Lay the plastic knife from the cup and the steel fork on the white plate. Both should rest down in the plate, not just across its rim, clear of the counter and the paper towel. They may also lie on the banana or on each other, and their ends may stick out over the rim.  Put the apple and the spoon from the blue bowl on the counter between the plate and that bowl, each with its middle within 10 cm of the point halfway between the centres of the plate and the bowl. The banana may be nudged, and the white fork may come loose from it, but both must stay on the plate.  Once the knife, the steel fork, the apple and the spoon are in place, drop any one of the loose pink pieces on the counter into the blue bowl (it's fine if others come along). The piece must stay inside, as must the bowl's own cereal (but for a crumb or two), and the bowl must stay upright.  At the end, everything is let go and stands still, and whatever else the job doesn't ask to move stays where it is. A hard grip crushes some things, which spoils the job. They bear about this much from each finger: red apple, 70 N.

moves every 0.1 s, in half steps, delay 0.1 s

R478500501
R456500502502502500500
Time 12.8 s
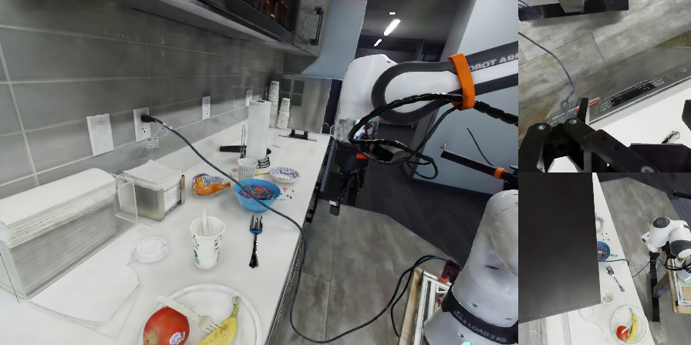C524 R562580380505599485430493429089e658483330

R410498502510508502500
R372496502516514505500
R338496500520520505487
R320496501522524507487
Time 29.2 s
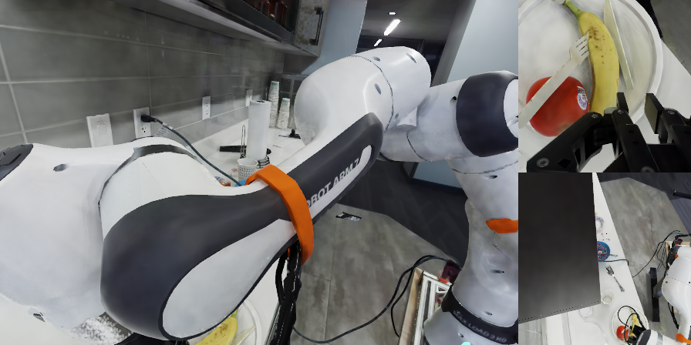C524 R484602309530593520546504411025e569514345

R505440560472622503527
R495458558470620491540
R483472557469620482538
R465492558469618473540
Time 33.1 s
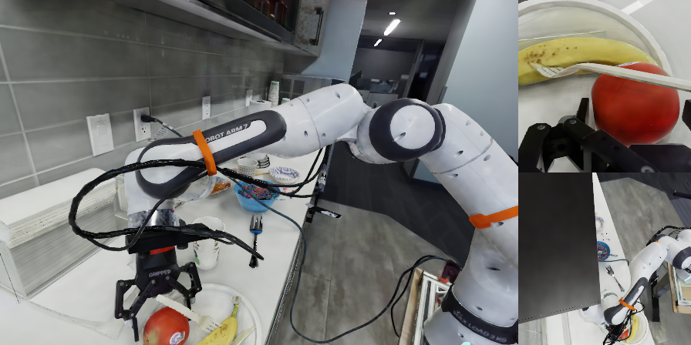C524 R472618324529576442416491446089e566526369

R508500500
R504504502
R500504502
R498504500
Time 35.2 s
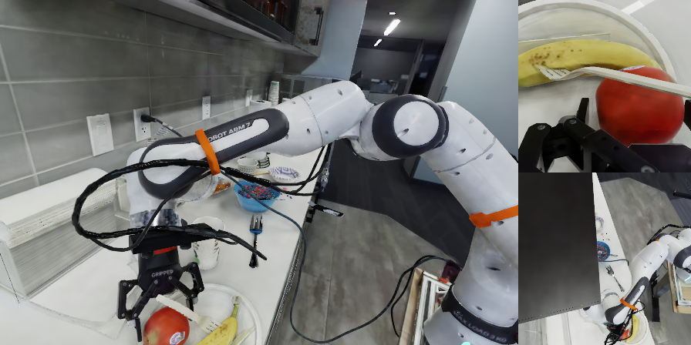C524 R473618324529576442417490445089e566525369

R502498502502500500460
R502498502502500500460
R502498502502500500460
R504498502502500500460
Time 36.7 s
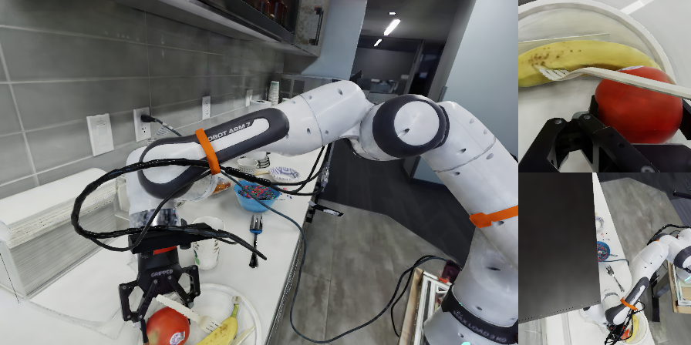C524 R473618324529577442417490445071e566525369

hold
hold
hold
hold
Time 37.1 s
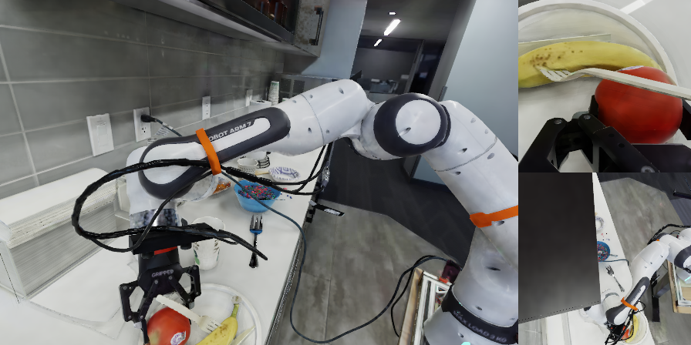C524 R473618324529577443417490445071e567524369

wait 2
R485486511
R473470521
R452456536
R436444547
R425446555504508500490
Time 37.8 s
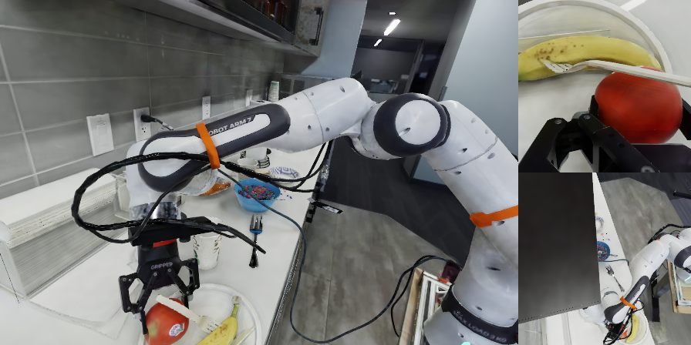C524 R470613329528578444417491445071e566525369

R419456558510516500490
R418458584522536503490
R421452608530552503490
R432436633526560501490
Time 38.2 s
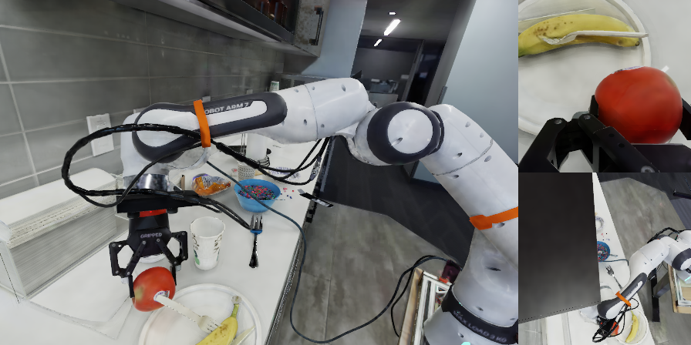C524 R459606341518584448410494458071e565527369

R447416650520560497490
R468412661508556496490
R482416667500552496490
R506440668490550498490
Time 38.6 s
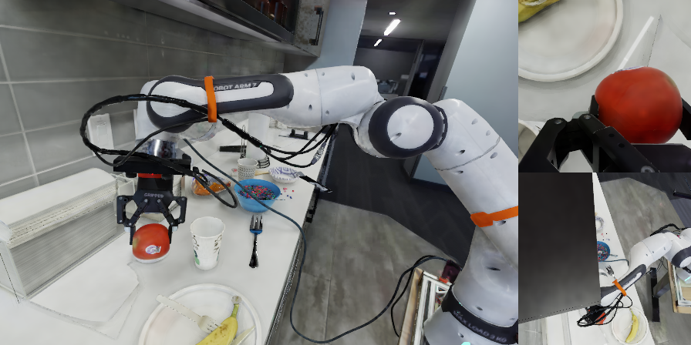C524 R453596362505589455402497483071e568524372

R522460667484550501490
R545496652480550505490
R563522639478552509490
R591556604478552509490
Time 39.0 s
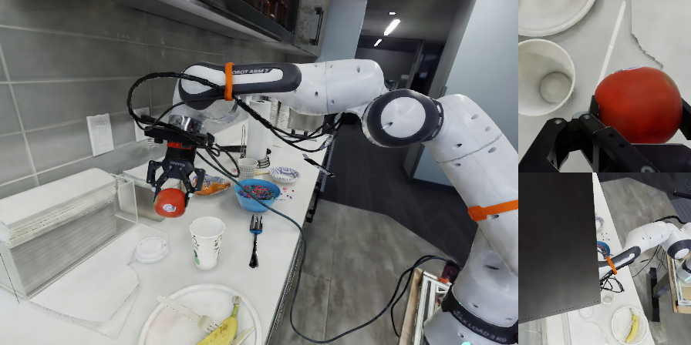C524 R456592394489587452401495513071e576519382

R615576574478550509490
R629592526482546509490
R637600490483546511490
R622596456486538509490
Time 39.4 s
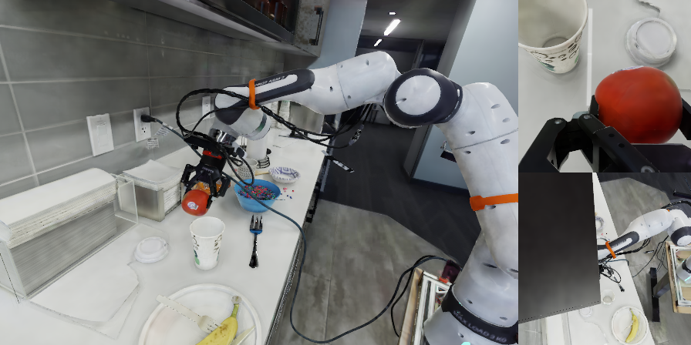C524 R470604408470581449409491540071e587509386

R609590433488530507490
R575570433492518506490
R541546446496512508490
R512514465498504508490
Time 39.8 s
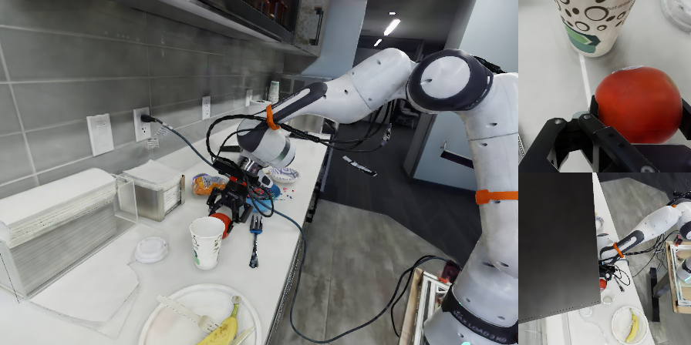C524 R483618403463579451415493552071e594502384

R499502472496500508490
R497502474496498506490
R493502478496496506490
R491502480496496506490
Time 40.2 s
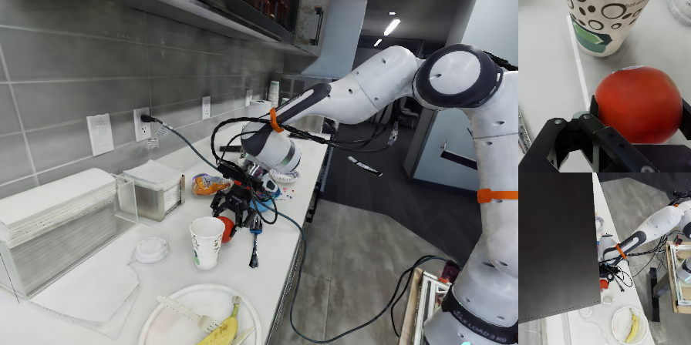C524 R485619402461579453417491555071e596500383

R491502480494496506490
R491502482494496504490
R491502486
R490502492
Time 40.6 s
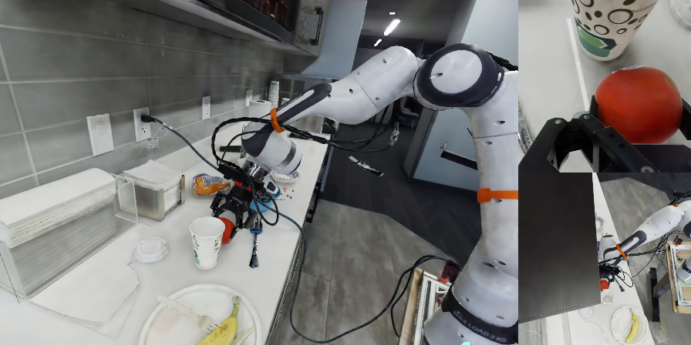C524 R485619400460578451416491554071e596499383

R490502496
R492502500
R492502502
R492502504
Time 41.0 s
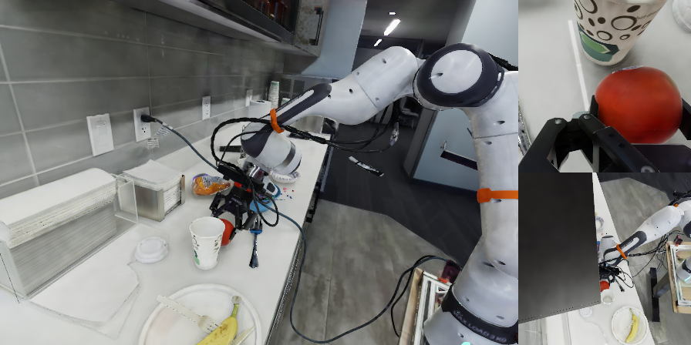C524 R485619399460577451416491553071e596500383

R492500504
R494502504
R494502504
R496502504
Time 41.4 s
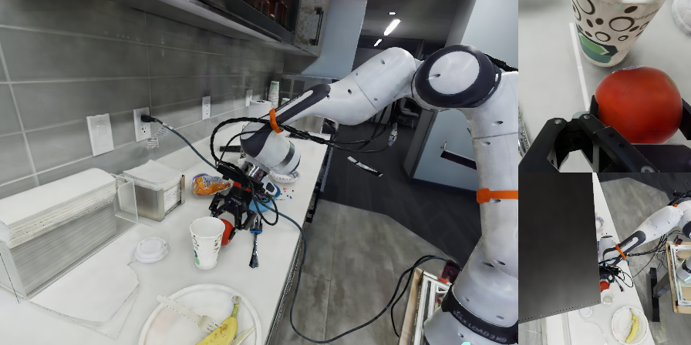C524 R484619399460576449416491553071e596500384

R498502504
R498502504
hold
hold
R500500504502502500518
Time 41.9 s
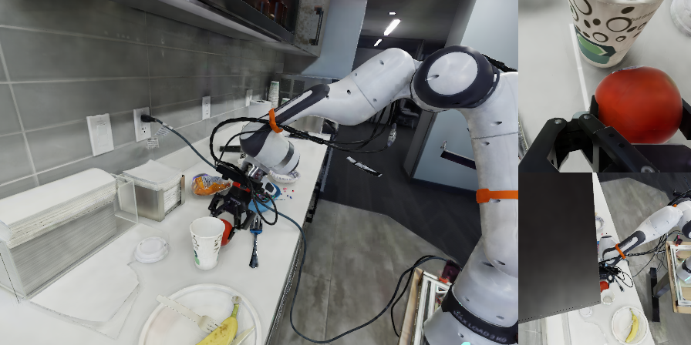C524 R484619399460576449416491553071e595501384

R500500502502502500518
R500500502502502500518
R500500502502500500511
R500494500
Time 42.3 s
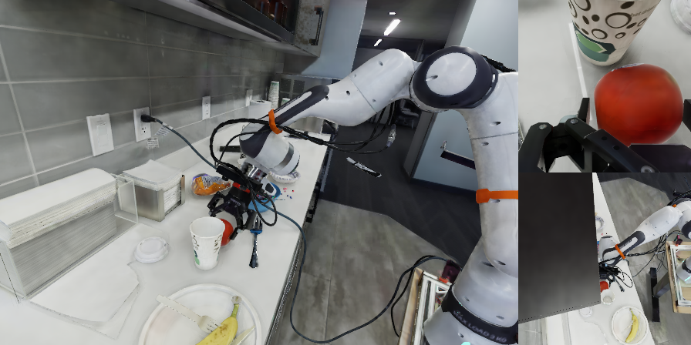C524 R484620399460576450416491554089e595501384

R500492500
R500492500
R502494498
R504494498
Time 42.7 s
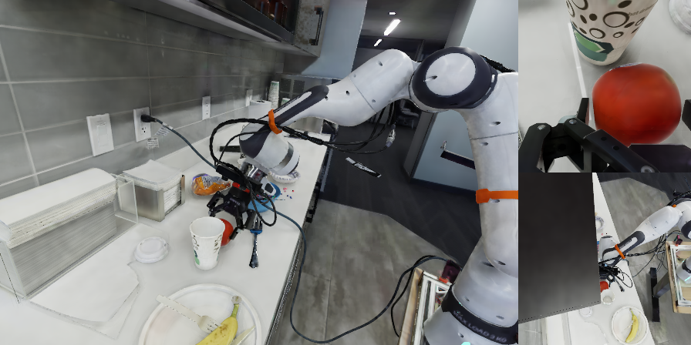C524 R484620399460576450416491554089e595501384

R504496498
R504496498
R504496500
R506496500
R506496500
R506498500
R506500498
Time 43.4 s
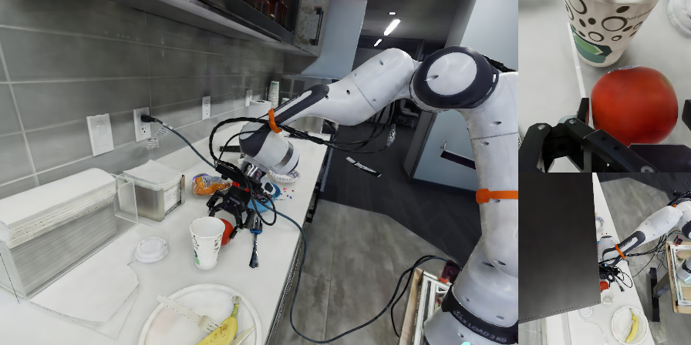C524 R483619399459576450416490553089e595501384

R508502498
R508504498
R506502498
R504502498
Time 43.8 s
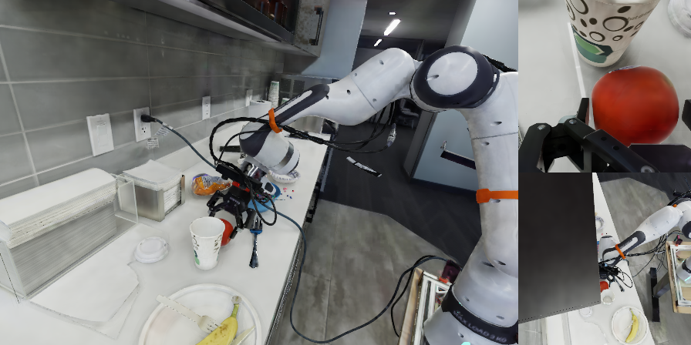C524 R484619399460577450416490553089e595500384

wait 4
R508488508
R513474517
R527458525502500500500
R537444530504498500500
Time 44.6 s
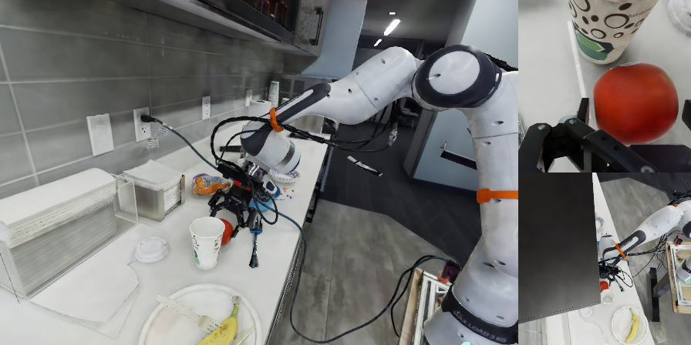C524 R485617401459577451416490554089e597499383

R555432529512494499500
R569426527520488497500
R580434512534478492479
R586444496547470486479
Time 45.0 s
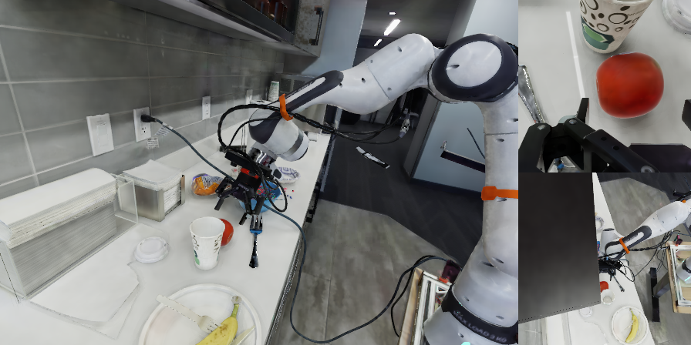C524 R492608406462582457414486549086e602493377

R592466470559458475460
R590486452568452465460
R577500448566452463467
R564506451562454465477
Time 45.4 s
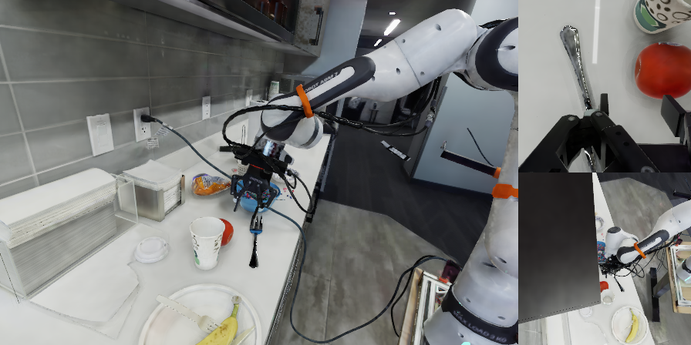C524 R504604403481595474404488525050e608487368

R548518468545464474487
R535530486533474482500
R520526499519486489500
R508520508510494496500
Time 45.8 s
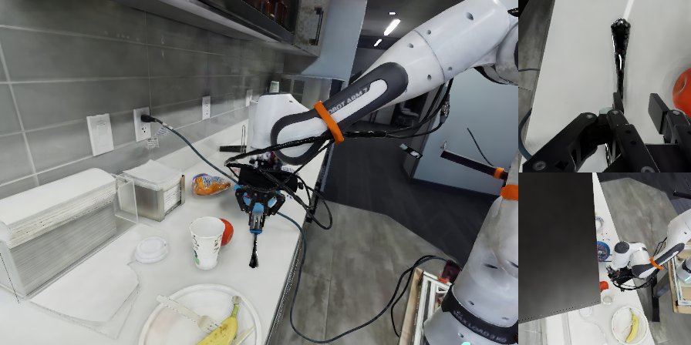C524 R512606396500600496400500503032e611484360

R496510510
R490506508
R488504505
R488504501
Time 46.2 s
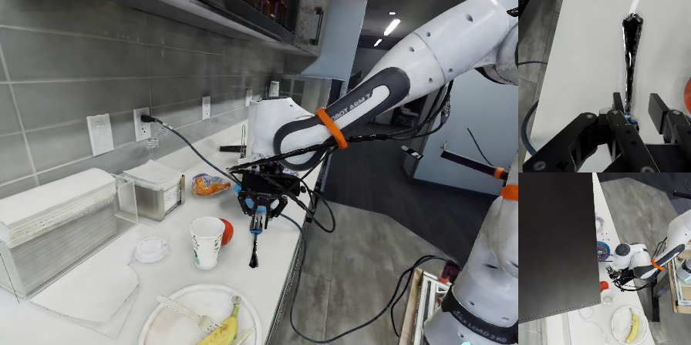C524 R513607397501600498400501502032e611484360

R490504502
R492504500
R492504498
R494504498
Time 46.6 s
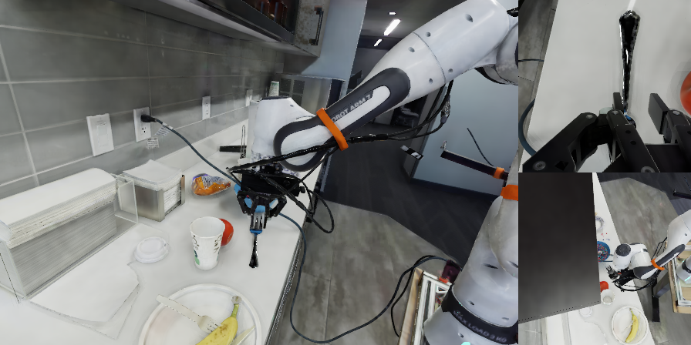C524 R513607398500600499400500502032e611484360

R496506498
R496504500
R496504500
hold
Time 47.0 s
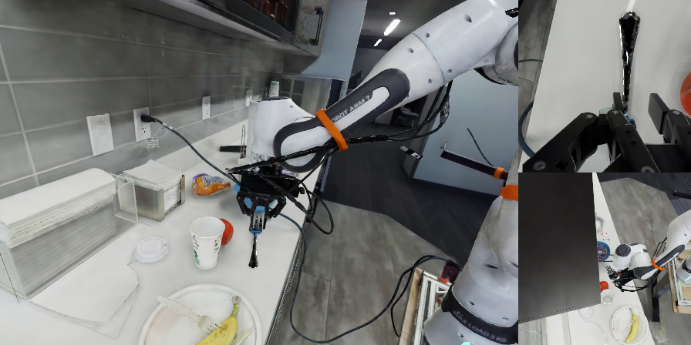C524 R512607397500600499400500502032e611484360

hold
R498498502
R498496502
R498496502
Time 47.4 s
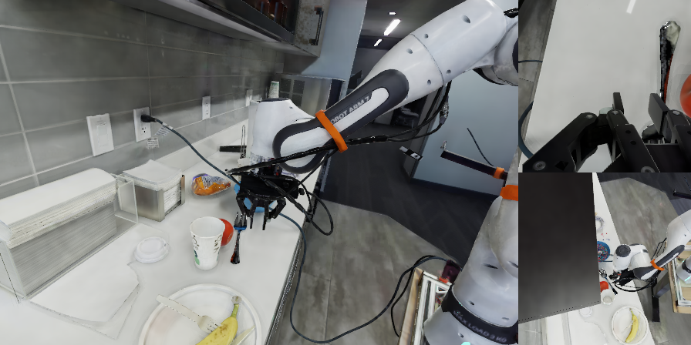C524 R512608397500600498400500502032e610484360

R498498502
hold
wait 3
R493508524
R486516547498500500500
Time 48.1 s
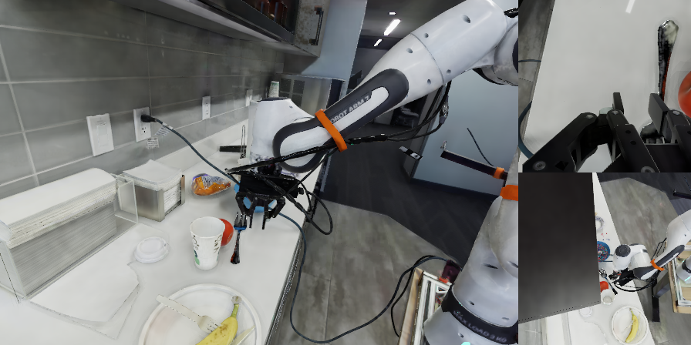C524 R512607397499600499400499502032e610485362

R474532579496500500510
R465544602494500500510
R455556602492498500524
R446562594492496498516
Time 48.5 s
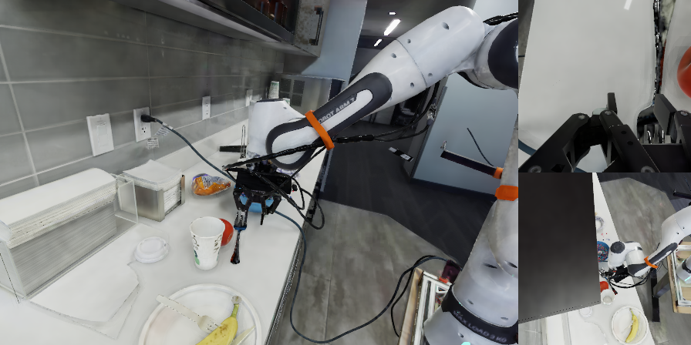C524 R508611409499600497400499505044e605488367

R445558571492496498514
R447552554494494498500
R465552530496494498500
R481554515498494498500
